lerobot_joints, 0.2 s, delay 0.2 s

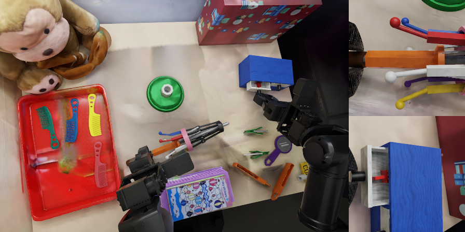R joints 0 -5 -12 -116 -12 71 -5, 474 -339 64, 63 -12 -77, -19 -98 0, 14. L joints 5 23 -41 -124 -74 63 -78, 312 116 50, 26 -16 -95, -94 -28 -21, 22. Camera 325 142 731, 16 -19 -97, -15 -97 17
{"right_j1.pos": 0.4, "right_j2.pos": -4.8, "right_j3.pos": -11.8, "right_j4.pos": -115.9, "right_j5.pos": -12.0, "right_j6.pos": 71.0, "right_j7.pos": -5.3, "right_grip.pos": 15, "left_j1.pos": 5.3, "left_j2.pos": 22.7, "left_j3.pos": -41.2, "left_j4.pos": -123.8, "left_j5.pos": -74.3, "left_j6.pos": 63.2, "left_j7.pos": -77.6, "left_grip.pos": 24}

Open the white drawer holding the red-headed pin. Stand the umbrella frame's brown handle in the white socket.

{"right_j1.pos": 9.9, "right_j2.pos": -6.1, "right_j3.pos": -12.1, "right_j4.pos": -124.1, "right_j5.pos": -20.0, "right_j6.pos": 69.6, "right_j7.pos": -11.1, "right_grip.pos": 33, "left_j1.pos": 0.9, "left_j2.pos": 22.9, "left_j3.pos": -41.4, "left_j4.pos": -124.5, "left_j5.pos": -77.0, "left_j6.pos": 64.1, "left_j7.pos": -83.4, "left_grip.pos": 0}
